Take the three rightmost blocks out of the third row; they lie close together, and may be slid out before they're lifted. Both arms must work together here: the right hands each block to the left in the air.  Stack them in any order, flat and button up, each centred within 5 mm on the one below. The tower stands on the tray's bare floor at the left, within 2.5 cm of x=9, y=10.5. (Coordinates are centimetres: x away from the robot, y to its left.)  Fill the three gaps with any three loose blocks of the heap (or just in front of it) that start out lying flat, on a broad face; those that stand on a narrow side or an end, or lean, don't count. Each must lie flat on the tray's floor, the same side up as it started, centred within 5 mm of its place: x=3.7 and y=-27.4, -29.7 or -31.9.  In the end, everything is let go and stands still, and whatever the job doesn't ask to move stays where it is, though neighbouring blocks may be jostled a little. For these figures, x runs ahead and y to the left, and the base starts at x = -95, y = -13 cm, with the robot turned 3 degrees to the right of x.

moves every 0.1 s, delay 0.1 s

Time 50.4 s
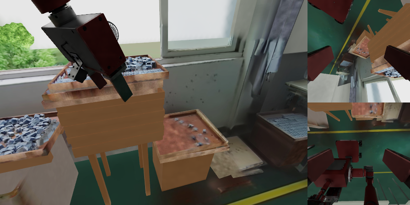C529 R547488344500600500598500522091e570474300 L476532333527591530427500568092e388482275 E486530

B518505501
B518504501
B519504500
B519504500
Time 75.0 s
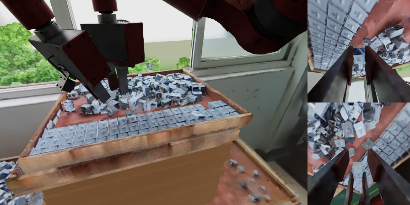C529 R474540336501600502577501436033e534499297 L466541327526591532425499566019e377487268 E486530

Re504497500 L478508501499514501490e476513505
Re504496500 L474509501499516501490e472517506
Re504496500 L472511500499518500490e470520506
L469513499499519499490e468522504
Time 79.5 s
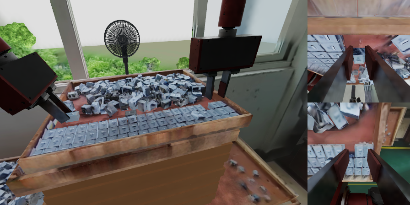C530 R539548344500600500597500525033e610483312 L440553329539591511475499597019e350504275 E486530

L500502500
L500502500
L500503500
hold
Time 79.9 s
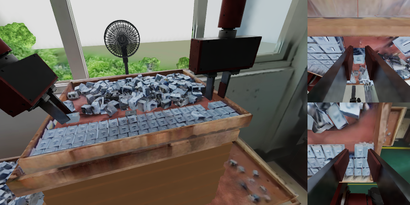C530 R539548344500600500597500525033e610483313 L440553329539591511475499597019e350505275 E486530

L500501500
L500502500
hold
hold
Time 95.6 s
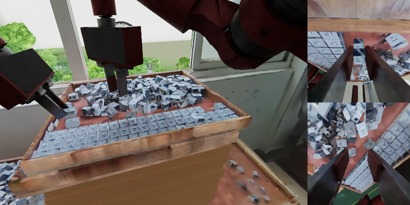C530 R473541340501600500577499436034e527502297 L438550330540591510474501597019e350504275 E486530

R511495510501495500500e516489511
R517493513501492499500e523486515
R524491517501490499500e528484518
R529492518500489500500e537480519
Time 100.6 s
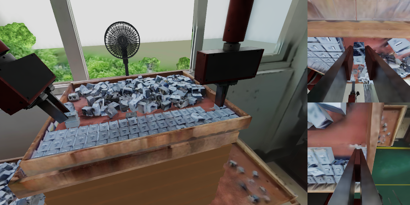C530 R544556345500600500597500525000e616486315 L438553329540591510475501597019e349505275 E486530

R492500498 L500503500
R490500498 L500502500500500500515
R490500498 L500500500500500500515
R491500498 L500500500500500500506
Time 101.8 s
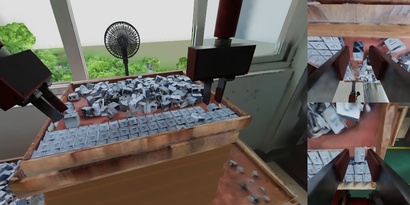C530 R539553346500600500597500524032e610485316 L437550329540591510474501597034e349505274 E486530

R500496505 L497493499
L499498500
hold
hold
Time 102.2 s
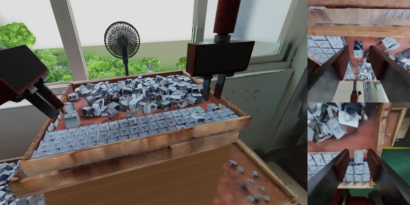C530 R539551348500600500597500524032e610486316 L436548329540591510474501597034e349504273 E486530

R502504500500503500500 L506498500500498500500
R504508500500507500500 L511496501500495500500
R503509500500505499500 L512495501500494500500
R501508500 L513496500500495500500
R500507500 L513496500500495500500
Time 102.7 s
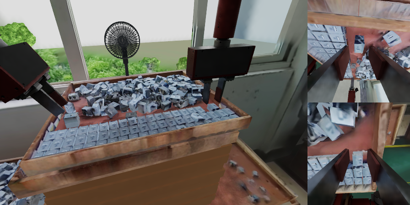C530 R539554348501600500598499518032e610486316 L439546329540591513467501594034e351501273 E486530

R500507500 L513496500500494500500
R500507500 L513496501500494501500
R500506500 L513496501500495501500
R500503500500500500468 L513496500500495500500
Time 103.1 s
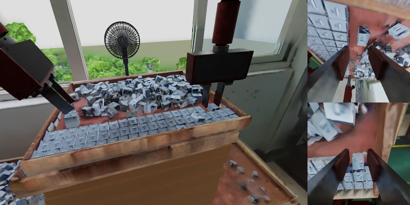C530 R539557348501600500598499519032e610486317 L445545329538591516459501591034e356498272 E486530

R500501500500500500468 L513496500501495500500
R500500500500500500482 L513496500501494500500
R500500500500500501482 L512496500500494500500
R500500500500500501482 L512496500500495500500
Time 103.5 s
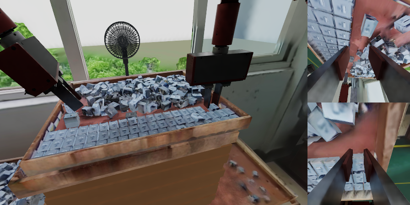C530 R539558348501600500598499519019e610486317 L450543329537591520451501587034e360494271 E486530

L513496501500495500500
R500495500 L513496501500494500500
R500491500 L513496500500494500500
R500489500 L513496500500495500500
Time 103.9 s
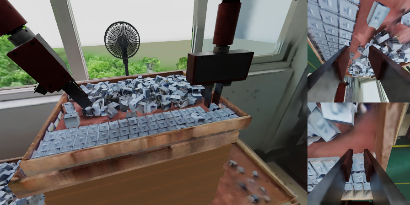C530 R540557348500600500598500518019e611486317 L455541329535591522444501583034e365491271 E486530

R500489500 L512496501500495500500
R500494500 L507498500
R500493500500508500490 L504499500500497500500
R500491500500517499490 L503499500500495500500
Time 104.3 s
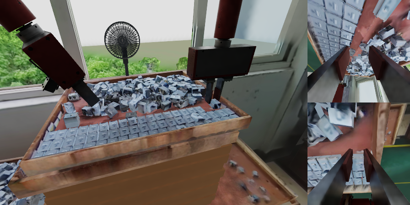C530 R540554348500600500599500516019e610485316 L459540329533591525439501579034e369488270 E486530

R500490500500518499490 L503499500500495501500
R500491500500516500490 L503499500500495501500
R500494500501511500490 L503499500500496500500
R500494500501510500490 L502499500500497500500
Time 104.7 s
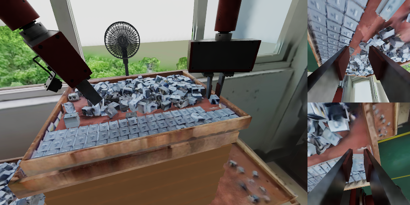C530 R540550348501600499600499491019e608483313 L460540330531591527433501574034e372486268 E486530

R500493500500512500490 L502499500500497500500
R500493500500511500490 L502499500500497500500
R500496500500506500490
L502499500500497500500
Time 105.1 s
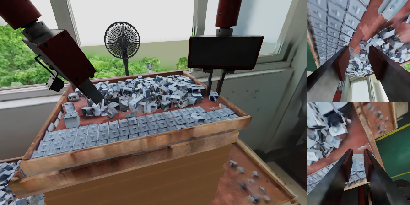C530 R540548348501600500597499477019e607481311 L461539330530591528430501571034e373485267 E486530

L503499500500495500500
L504499500500494500500
L504499500500494500500
L503499500500497500500
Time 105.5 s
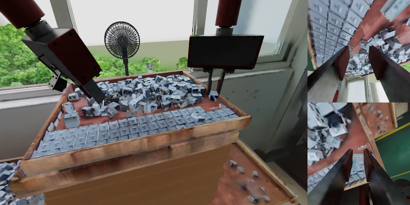C530 R540548348501600500597499475019e607481310 L462539330528591530424501566034e375483266 E486530

L503499500
L502499500
L502500500
L503500500
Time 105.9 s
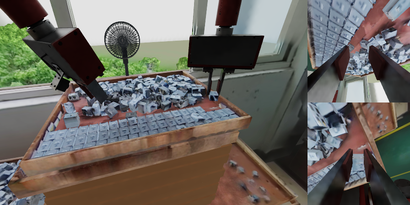C530 R540548348501600500597499475019e607481310 L463539330527591531424501564034e377482266 E486530

L502500500
L502500501
L502501501
L502501500
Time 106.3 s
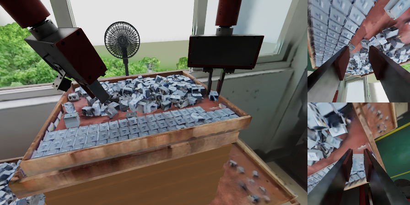C530 R540548348501600500597499475019e607481310 L464539330527591531424501564034e378482266 E486530

L501501501
L501502501
L501502500
L501502501
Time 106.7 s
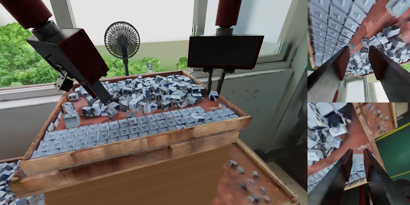C530 R540548348501600500597499475019e607481310 L465539330528591531424501564034e378482266 E486530

L501503501
L501502501
hold
hold
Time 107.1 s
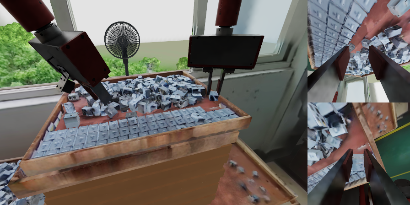C530 R540548348501600500597499475019e607481310 L465540330527591531424501564034e378482266 E486530

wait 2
R497499501e496499500
R488495503501503500490e487498501
R476491505501505499490e473498502
R465489506501506499490e460498502
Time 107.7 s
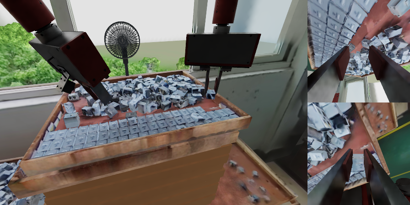C530 R536546349501600500596499472019e602481310 L465540330527591531424501564034e378482267 E486530

R454489505502508499490e450500501
R447489503502510499490e442503499
R442491499501510499490e436506496
R438494494501510500490e433510493
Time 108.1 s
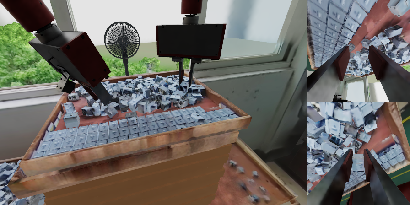C530 R517541352502600502591499459019e581481311 L465540330527591531424501564034e378482266 E486530

R436498488501510500490e433515490
R439503483500509500490e435518487
R443507480499509500490e439521484
R449509478499508500490e445522483
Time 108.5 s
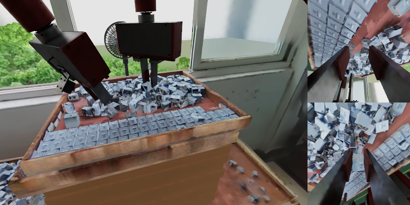C530 R491540348502600503584500445019e555488307 L465540330527591531424501564034e378482266 E486530

R456510477499507500490e454521483
R465510479499506500490e464519484
R476509483499504500490e474514487
R486506490e486507492
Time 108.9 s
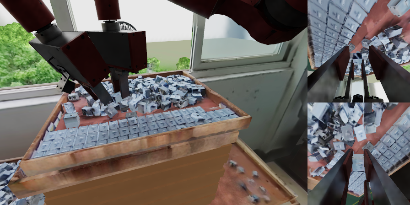C530 R474544339501600501578500437019e536496301 L465540330527591531424501564034e378482266 E486530

R495502496e495503497
hold
hold
hold
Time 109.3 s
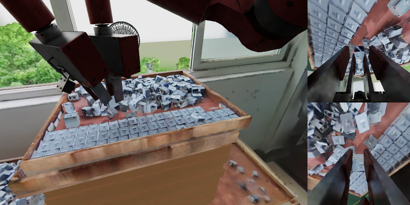C530 R471545337502600501577499436019e533498299 L465540330527591531424501564034e378483267 E486530

hold
L501502501
L501504502
L501504502
L502504502
L502503502
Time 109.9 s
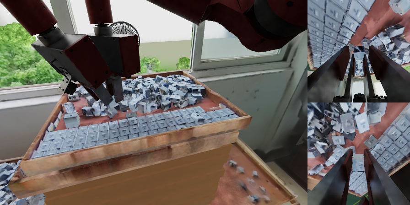C530 R471545337502600501577499436019e533498299 L465542331528591531424501564034e379483267 E486530

L501503501
L501503501
L501503501
L501503501
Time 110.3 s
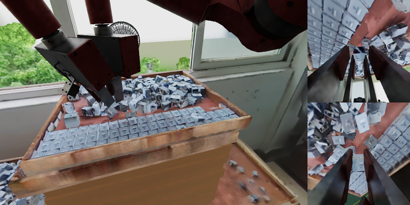C530 R471545337502600501577499436019e533498299 L466543332528591531424501564034e379483268 E486530

L501503501
L500503501
L500503501
L501502501500500500466
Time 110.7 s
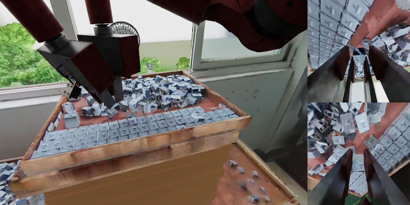C530 R471545337502600501577499436019e533498299 L466544332527591531424501564034e379483268 E486530

L500500500500500500466
L500500500500500500482
L500500500500500500482
L500499500500500500482
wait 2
R500500500499500500515
R500500500499500500515
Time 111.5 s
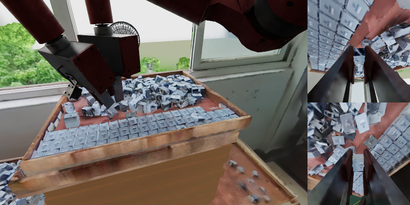C530 R471545338502600501577499436022e533498299 L466545332528591531423501564019e379484269 E486530

R500500500500500500506
hold
hold
hold
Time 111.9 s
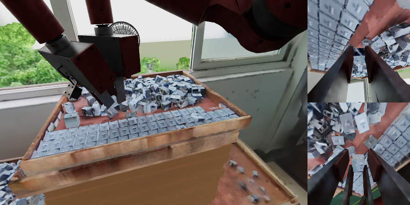C530 R471545338502600500577499436033e532498299 L466545332528591531423501564019e379483268 E486530

R501496502 L498496498
R503492504 L496493496
R504491504 L496491495
R504491505 L496490495
R502496503 L498494497
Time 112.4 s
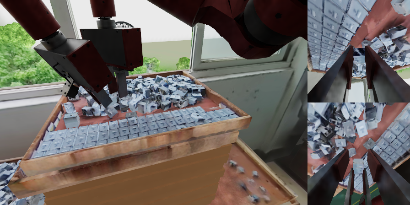C530 R473541339501600500577499436033e530500298 L465543331527591531423501564019e379483267 E486530

Re501499501 L499498499
Re505496502
Re505497503
Re505498504
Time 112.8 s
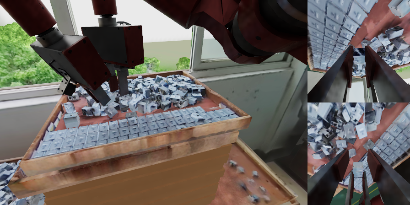C530 R473541340501600500577499436033e527502297 L465542330527591531423501564019e378483267 E486530

L498500500500501500490e498501501
L493500500500505501490e492504503
L487500500499510501490e484509506
L480502499499514501490e477514509
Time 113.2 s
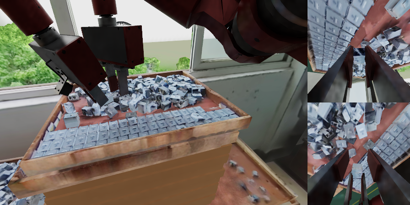C530 R473541340501600500577499436033e527501296 L463542330528592529427500569019e376484268 E486530

L475503499499517500490e471518509
L471504500499519500490e468521509
L469505500499519499490e468524509
L469506499500518499490e468524507
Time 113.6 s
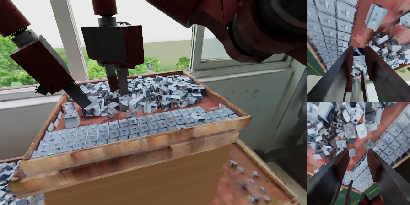C530 R473541340501600500577499436033e527501296 L452543330534592520449500586019e365492271 E486530

L470507499500516498490e471523505
L474506499500514498490e476521504
L480505499500511499490e482516503
L488503500500506499490e489510501
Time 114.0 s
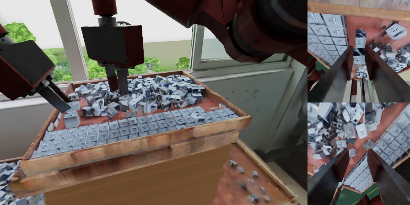C530 R473541340501600500577499436033e527501296 L441546329539591511471501596019e354500274 E486530

L495501500e495504500
hold
hold
hold
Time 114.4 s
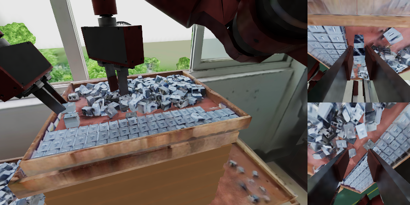C530 R473541340501600500577499436033e528501297 L439546330540591510474501596019e352502274 E486530

hold
R502501502500499500500e506495504
R508506509499494500500e516491512
R515510516498489500500e525488521
R518512518498485500500e530488526
R516511514500483500500e532490525
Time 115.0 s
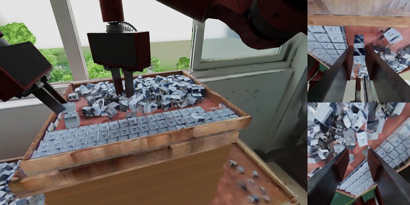C530 R477545344502600499584498446033e535497302 L439546329540591510474501596019e352502274 E486530

R513507510501484502500e531491522
R508502506500490502500e521494514
R504500503500496501500e507499505
hold
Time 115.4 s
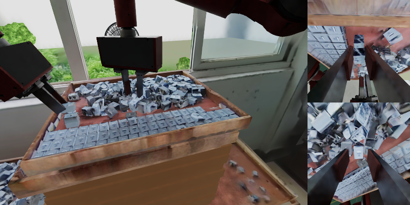C530 R482547348500600500593500462033e546494309 L439546330540591510474501596019e352502274 E486530

hold
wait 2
R500501500 L500501500
R500502500 L500503500
L500502500
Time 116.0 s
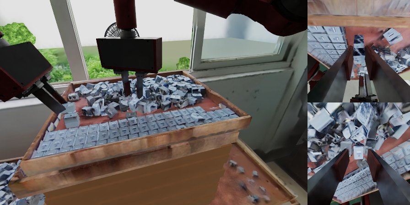C530 R482548347500600500593499463033e546494309 L439546329540591510474501597019e352503274 E486530

R500502500 L500502500
R500503500 L501502500
L501501500
R500502500 L500502500
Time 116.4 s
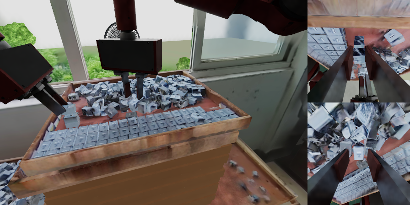C530 R482548347500600500593500464033e547494310 L439547329540591510474501597019e351503274 E486530

R500502500 L500503500
R500502500
hold
hold
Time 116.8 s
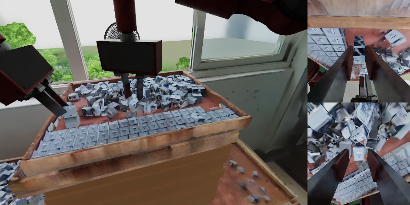C530 R481549347500600500593500464033e547493310 L439548329540591510474501597019e351503275 E486530

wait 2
L500501500
L500502500
R500499500500500500467 L499503501
R500499500500501500467 L500503501
R500501499500500500491 L500503500
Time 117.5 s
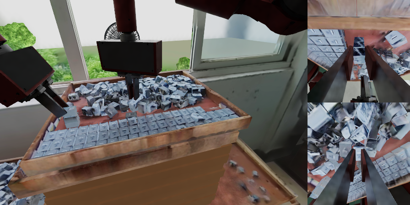C530 R481549347500600500593500463005e547493310 L439549330540591510474501597019e351504275 E486530

R500503498 L500503500
R500503498 L500502500501500500515
R500503498 L500500500501500500515
R500503499 L500500500500500500506
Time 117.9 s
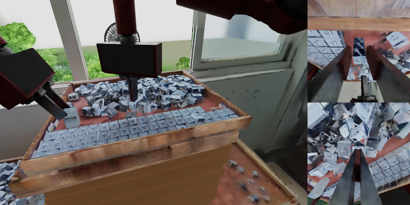C530 R481551347500600500593499464000e548493310 L439550329540591510474500597031e350504275 E486530

R500503500
R500503500 L498495499
R500503500 L496491499
R496501497 L496489499
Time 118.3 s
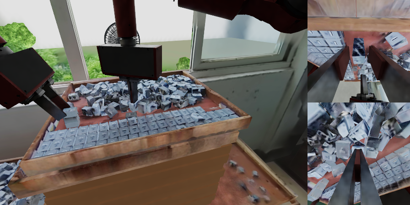C530 R481552347500600500593500464000e549493310 L438549330540591510474501597034e350504274 E486530

R493500495 L496489499
R496500496 L498493499
R499496499 L498493499
R500492500 L496491499
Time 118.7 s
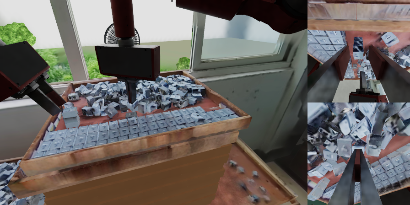C530 R480552346500600500593500463000e548493310 L437546329540591510474501596034e350503273 E486530

R500494500 L496490499
R499498500 L497492499
L497493499
L498495500
